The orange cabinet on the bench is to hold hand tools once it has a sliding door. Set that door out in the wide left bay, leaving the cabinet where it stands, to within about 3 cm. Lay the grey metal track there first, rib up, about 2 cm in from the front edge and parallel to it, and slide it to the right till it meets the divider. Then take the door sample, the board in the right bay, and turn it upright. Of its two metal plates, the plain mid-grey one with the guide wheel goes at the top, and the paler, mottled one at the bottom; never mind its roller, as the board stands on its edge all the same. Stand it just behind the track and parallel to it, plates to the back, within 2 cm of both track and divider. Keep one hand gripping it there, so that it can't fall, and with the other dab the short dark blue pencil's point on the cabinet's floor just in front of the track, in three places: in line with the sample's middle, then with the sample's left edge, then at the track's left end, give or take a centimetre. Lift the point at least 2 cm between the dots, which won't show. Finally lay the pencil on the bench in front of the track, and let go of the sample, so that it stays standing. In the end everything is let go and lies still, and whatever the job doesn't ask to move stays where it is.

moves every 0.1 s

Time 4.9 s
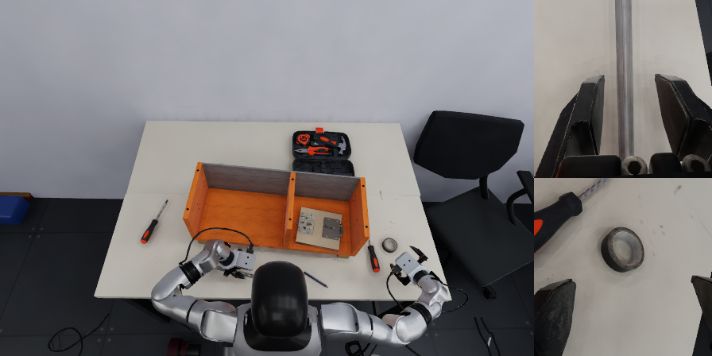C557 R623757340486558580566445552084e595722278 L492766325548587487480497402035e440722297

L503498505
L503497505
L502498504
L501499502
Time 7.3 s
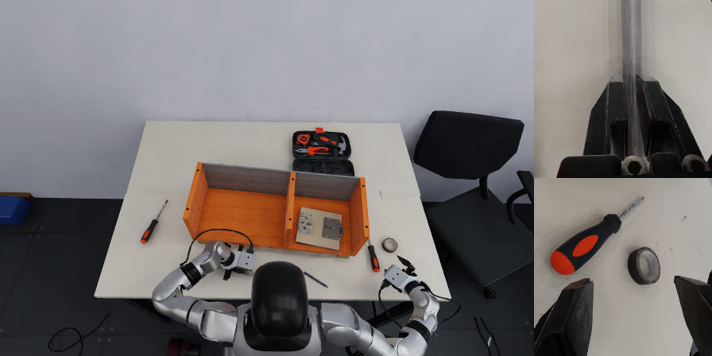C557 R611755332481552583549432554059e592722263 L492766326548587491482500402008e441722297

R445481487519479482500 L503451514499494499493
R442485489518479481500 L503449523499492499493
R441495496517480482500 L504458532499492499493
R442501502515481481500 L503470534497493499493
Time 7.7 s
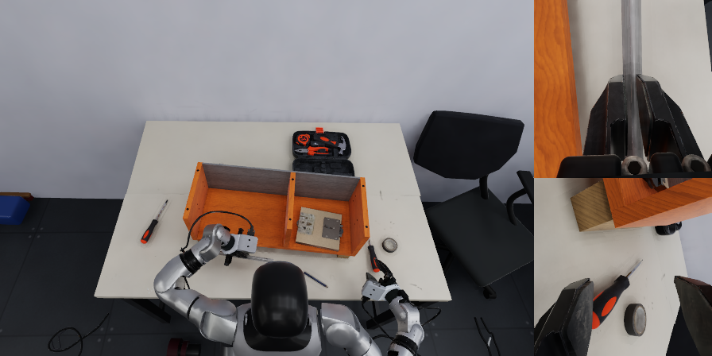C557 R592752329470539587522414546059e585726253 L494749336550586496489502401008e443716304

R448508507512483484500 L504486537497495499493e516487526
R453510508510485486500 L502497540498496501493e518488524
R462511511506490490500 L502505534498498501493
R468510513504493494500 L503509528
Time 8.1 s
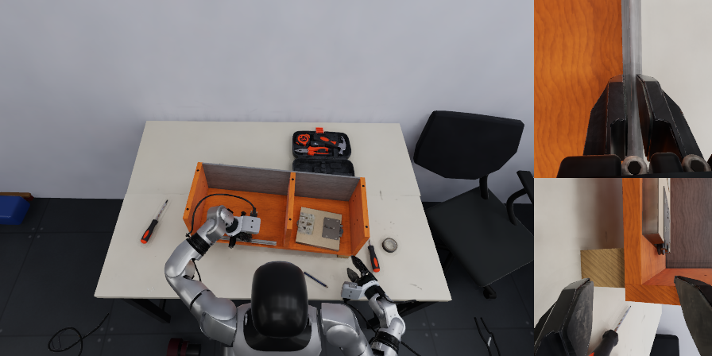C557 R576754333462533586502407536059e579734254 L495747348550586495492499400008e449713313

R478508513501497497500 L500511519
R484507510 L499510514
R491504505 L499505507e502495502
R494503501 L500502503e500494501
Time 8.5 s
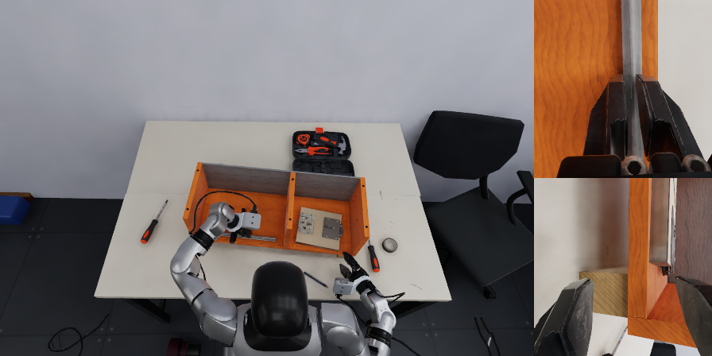C557 R572756336461533586499407536059e577737256 L495751352549587495493499400008e452714315

R497501500 L500498501
R497501499 L502497501
R497501499 L501496502
R497500499 L501495502
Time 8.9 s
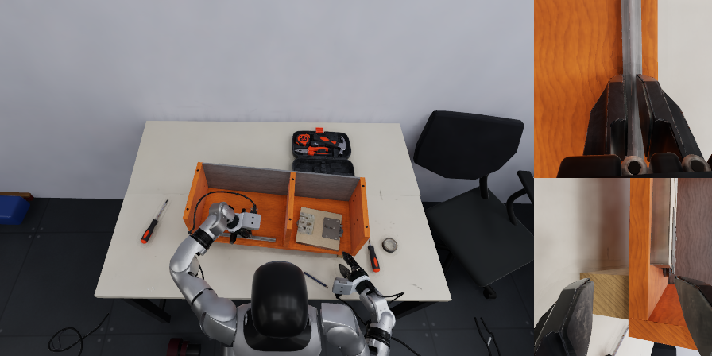C557 R571756336461534586499407536059e577737256 L495751352549587495493498400008e451713315

L501496501
L501498501
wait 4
L500503500
L500506501
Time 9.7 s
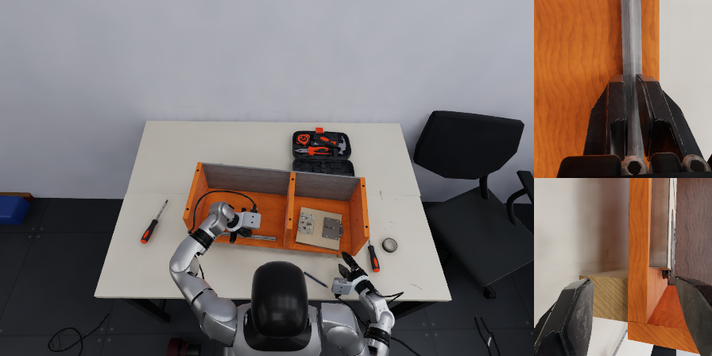C557 R571756336461533586500407536059e576737256 L495751353549587496493499400008e451713315

L500509501
L500511500
L503509499
L507506498
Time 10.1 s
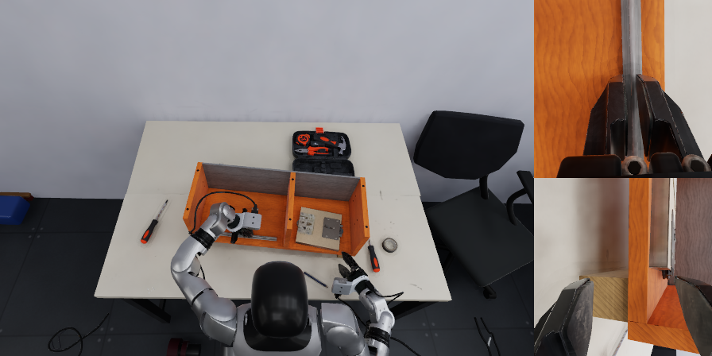C557 R571756336461533586500407536059e576737256 L496752353550586496492499400008e452714315

L509504498e504496504
L511503498e504495504
L512502496
L511503496
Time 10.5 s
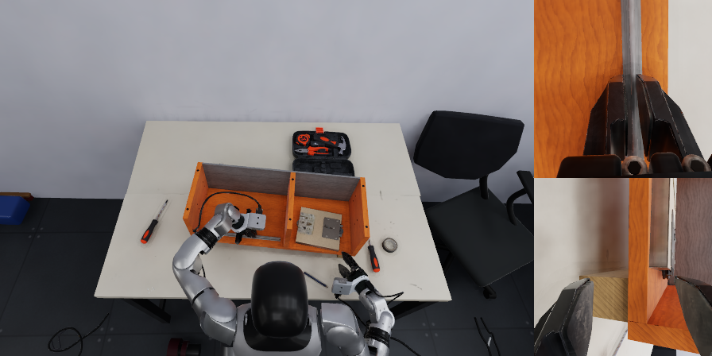C557 R571756336461533586500407536059e576737256 L500753353550587496493500400008e453713317

L512502497
L512501498
L507501498
L503501498
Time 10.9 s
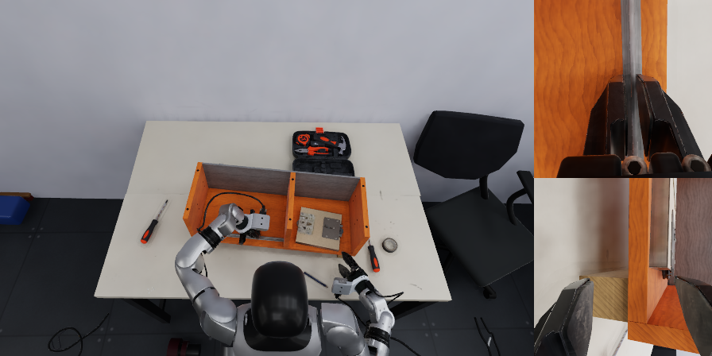C557 R571756336461533586500407536059e576737256 L502753353549587496493499400008e455713318

L503500499
L503501499
L503501499
L503500499
L503500499
L502500499
R498500506500501500500 L502499499
R496500512500502500500 L501498499
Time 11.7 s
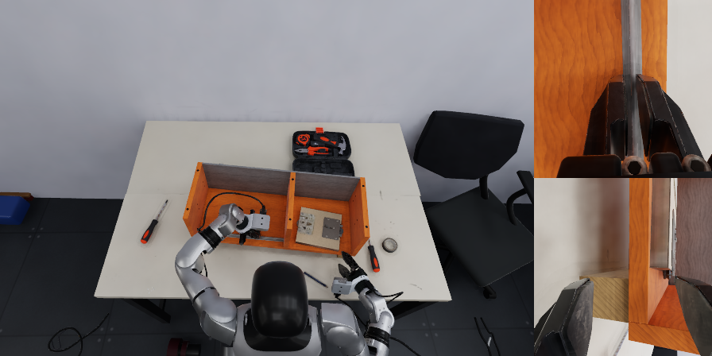C557 R571756337461533586500407536059e576737257 L502753353549587496494499400008e455713318

R492500520500504500500 L501498499500501499518
R490502524500505499500 L502498499500502499518
R490502524499505498500 L500491499501501497514
R492503522499504498500 L496484499503500496500
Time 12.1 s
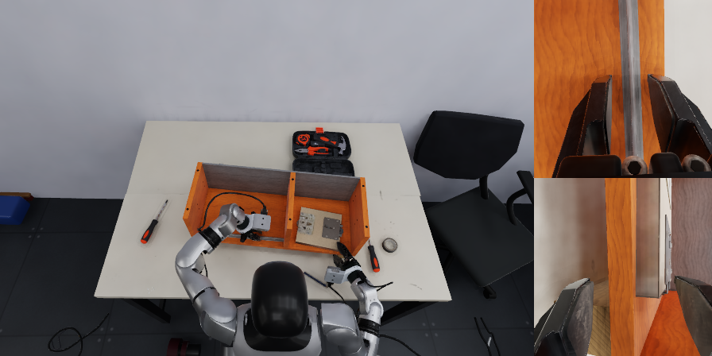C557 R567756345466532588503406535059e573742262 L503752352551586496492500400024e454713317

R494502517499503498500 L495481498506500494526
R495502513 L496483496508501493525
R497511505 L500489494513502490514
R499520499 L502494492516504488500
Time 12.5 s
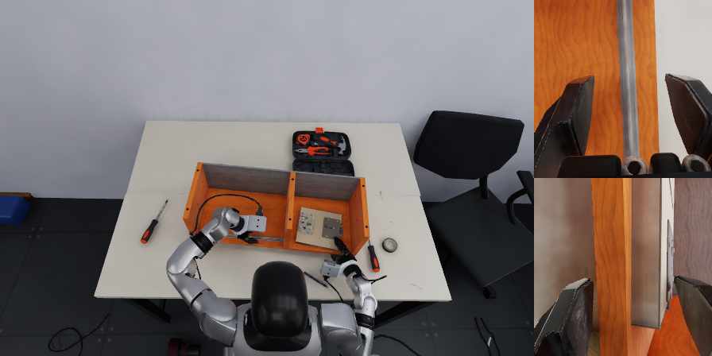C557 R566757349468532589504406535059e572744265 L502748351558581505492512401049e449713312

R500525495 L505495489522506485500
R499528492 L508492489526507483500
R499531489495500498500 L508490488529507482500
R500533485493500498500 L509491488530507481500
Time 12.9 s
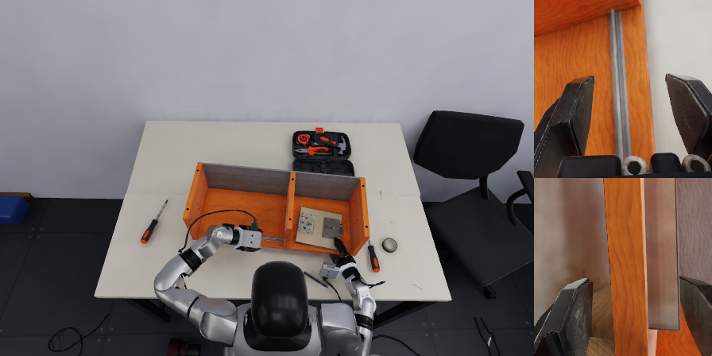C557 R566758350468522592506403525060e571744265 L504748347574563522492541409049e442717302

R499532475491497497500 L508493487531507484500
R497530466489495496500 L509494486531507486500
R497529464488493496500 L509496485529505492500
R497529466487492496500 L509500485526504495500
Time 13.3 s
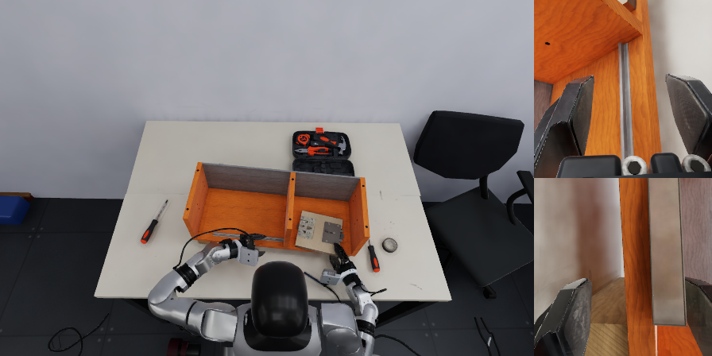C557 R565758345466519592505403522061e571743261 L507746343584542535497568427049e439721294

R500500500500500500500 L500500500500500500500
R500500500500500500500 L500500500500500500500
R503504510498503500500
R503505503 L499506495
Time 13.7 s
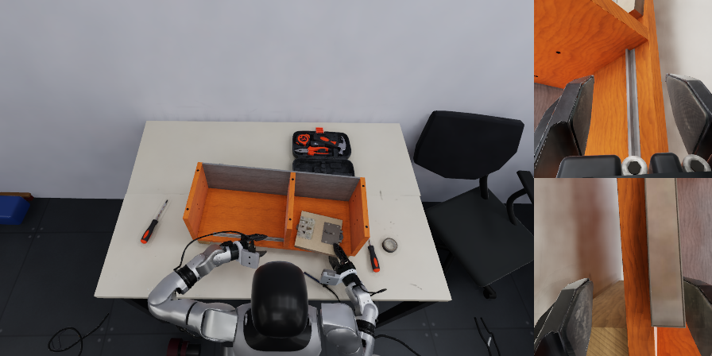C557 R565758345464518592506403522060e571743261 L509745343585537538498574433049e439721293

R503507501497501499500e501500502 L499504496
R502507499497501499500 L498504497
R502507499497501499500 L498505497
R502506499 L498505497
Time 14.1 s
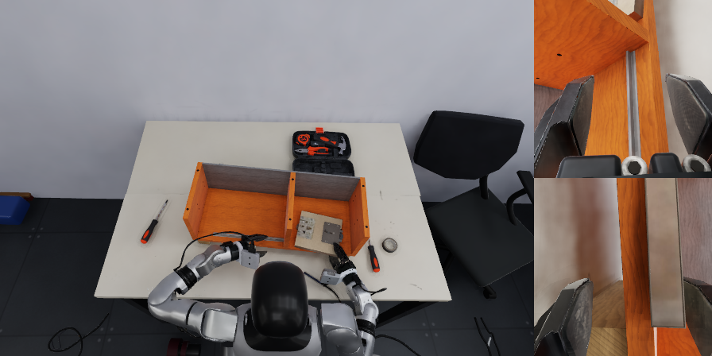C557 R565758346464518592506403522059e571743262 L509745343585537538498575433049e439722293

R502506499 L498504498
R502506500 L499503498
R502505500 L499502499
R502505500
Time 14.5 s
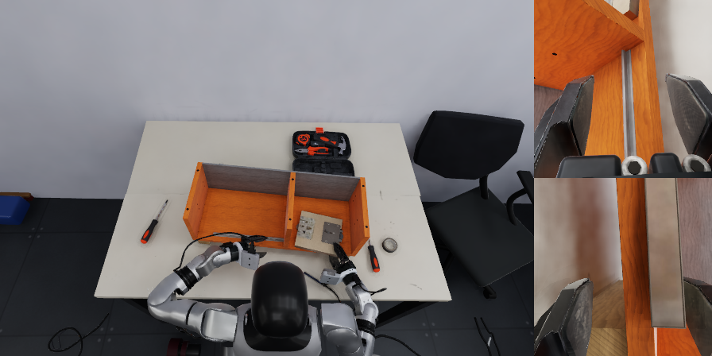C557 R565758346464518592506403522059e572743262 L509746342585538538497574433049e438722293

R502506499
R502505499
R502511496493500497500
R503516494489500495500
R503520491486500494500
R503524488485500494500
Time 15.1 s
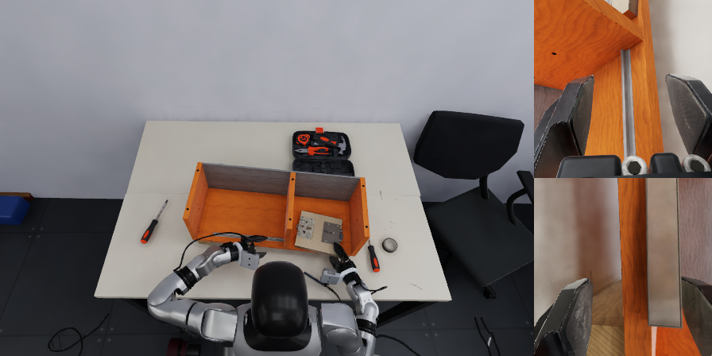C557 R565758345465522591503403525060e572742261 L508746342585538538497574433049e438721293

R500522480487497495500
R497521473489494496500
R495520470490492497500
R494519472490491497500
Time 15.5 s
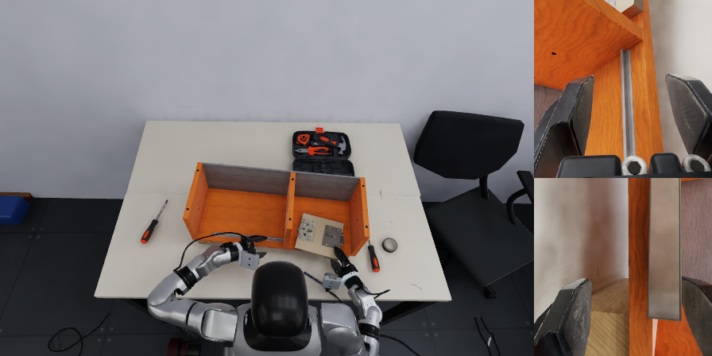C557 R565758341462525589500404527061e574740259 L508746342585538538497574433049e438721293

R494517475490491497500
R493515476490490498500
R495511485491492498500
R497506493492495498500
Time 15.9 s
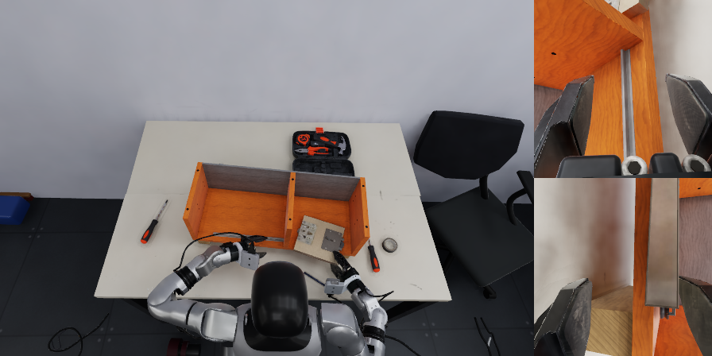C557 R564758338456528585497405530061e576738257 L508746342585538538497574433049e438721293

R499503498493497498500
R499500501494498498500
R497498500500493499500
R495497497505489501500
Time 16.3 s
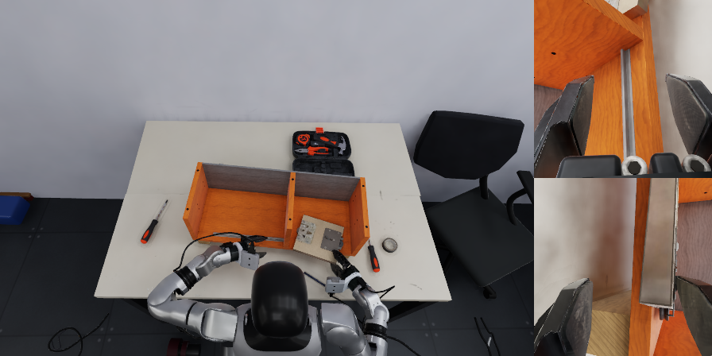C557 R564757338453531582495406533060e578737259 L508746342585538538497574433049e438721293

R493495495511483503500
R492493494514479504500
R492493494513476504479
R494493494512476505480
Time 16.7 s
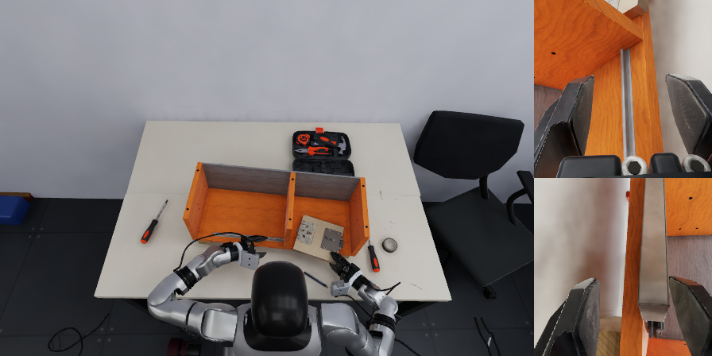C557 R562756337433517572492402516045e583736267 L508746342584538538497574433049e438721293

R494497493507474506489
R496499494504474506500
R497502493501475505500e520478541
R498504493500477504500e516475538
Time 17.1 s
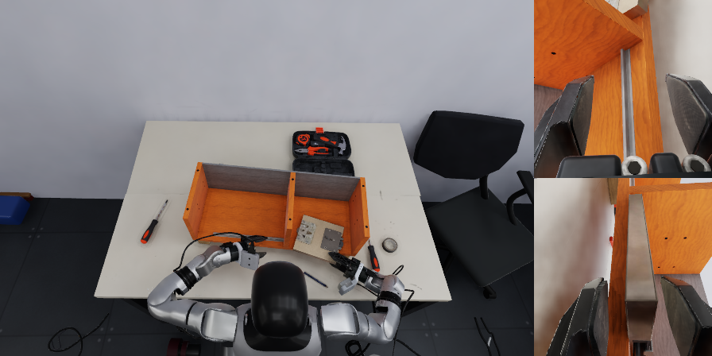C557 R560753337413507549495400505039e588732282 L508746342584538538497574433049e438721293

R498504494500481503500
R498504495500484503500
R500503494500488503500
R502502496500491501500
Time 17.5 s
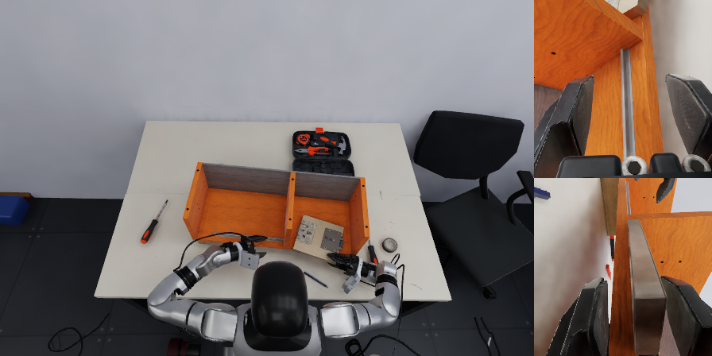C557 R558754336405502531498400503039e590727292 L508746342584538538497574433049e438721293

R502502497499495500500
R502500499
R503498501
R503496502
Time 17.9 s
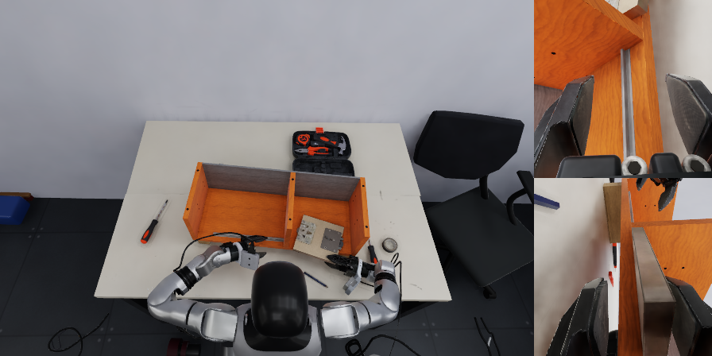C557 R558755335404503528498400503039e590726294 L508746342584538538497574433049e438721293

R503496503
R502497502
R501498501
hold
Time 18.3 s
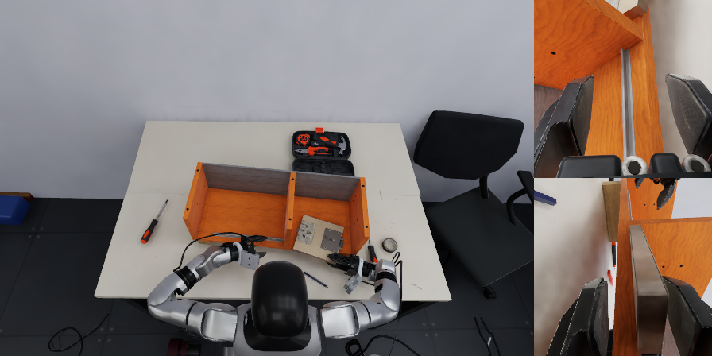C557 R559755335404503528498400503039e590726294 L508746342584538538497574433049e438721293

hold
R501496501501501501500
R501493502502502501500
R500493502502503502491
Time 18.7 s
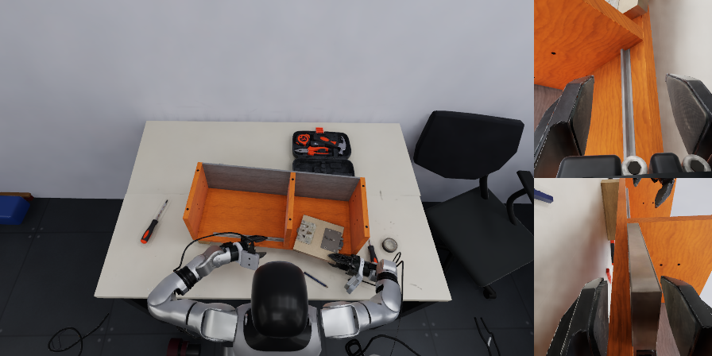C557 R559754335405502530498400502037e590725294 L508746342584538538497574433049e438721293

R499494502502502502491
R499496502502501501465e503494500
R499498501501500501469e502494502
R500499501501501500484
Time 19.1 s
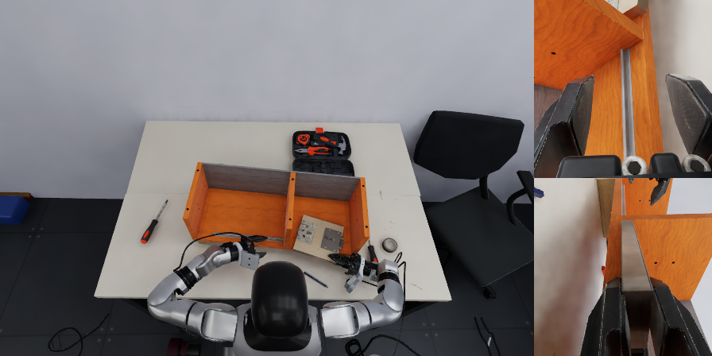C557 R559752336405501531499400501015e591724293 L508746342584538538497574433049e438721293

R499500500500501501486
R499500500500500500486
R500500501500500500486
R500499501
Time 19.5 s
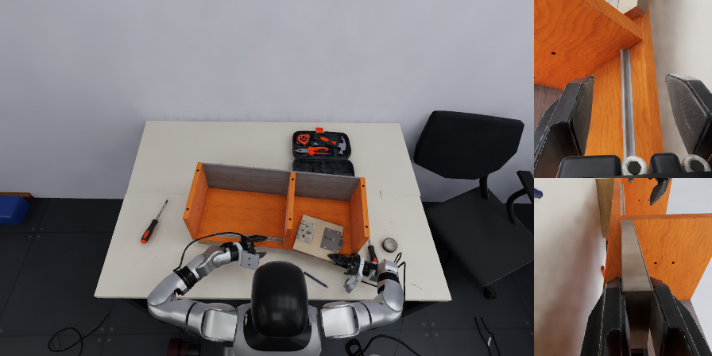C557 R559752336405501531499400500015e591724293 L508746342584538538497574433049e438721293

hold
R498497499500504500490
R495495498500508500490
R492492499500514500490
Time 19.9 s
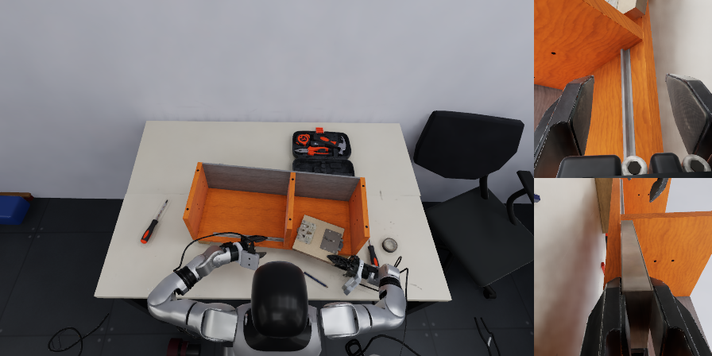C557 R558752335406501535500400501015e592724290 L508746342584538538497574433049e438721293

R490491500501517500490
R491491502502520500490e504497461
R491492504503520499490e500497464
R492494506502521499490
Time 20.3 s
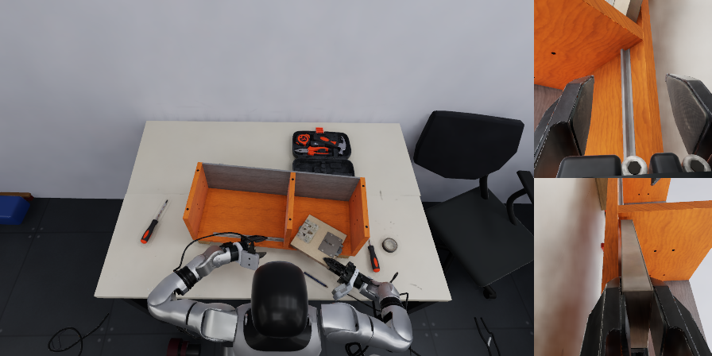C557 R554751333417502556500400504015e593724274 L508746342584538538497574433049e438721293

R492495507503522500490
R492495507503522500490
R492495507503522499490
R491495506502521499490
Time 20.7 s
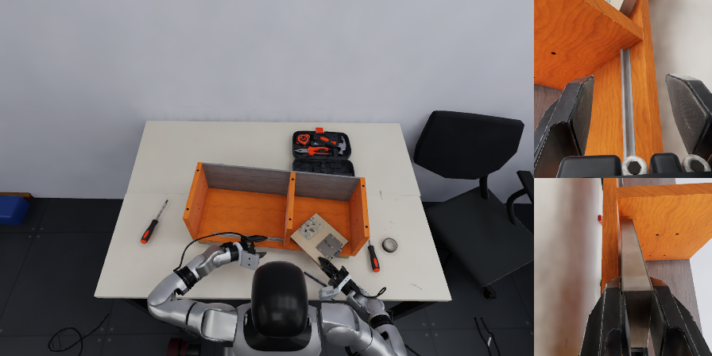C557 R551751334431502573500400503015e590727264 L508746342584538538497574433049e438721293

R490494506502521500490
R488496506502521499490
R485497505502520499490
R485500505502518499490
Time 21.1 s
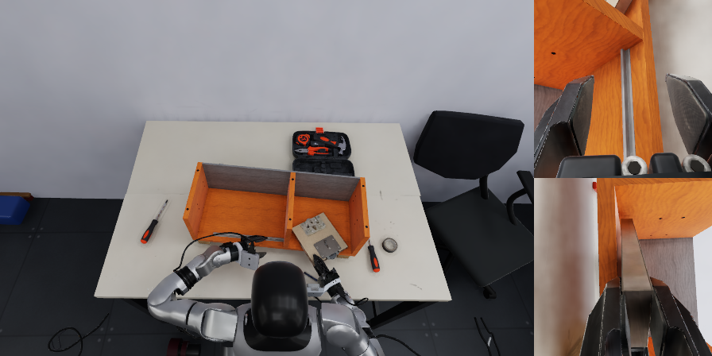C557 R547751336455502589501400503015e579733255 L508746342584538538497574433049e438721293

R486501505502516498490
R488501503502512499490
R490501501501510499490
R494499500501506499490
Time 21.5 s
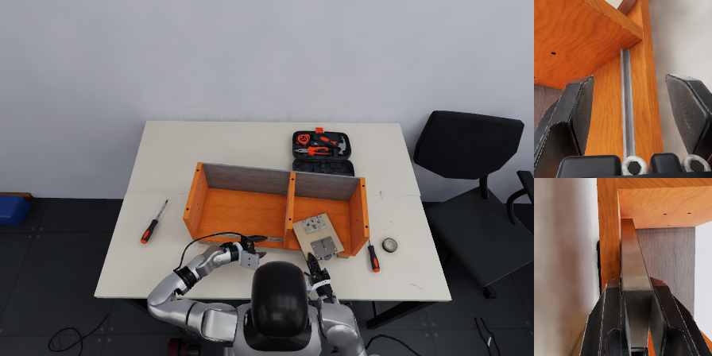C557 R543752338468501595500400501015e570738253 L508746342584538538497574433049e438721293

R496499499500503499490
R498498498
R498498498
R498498498
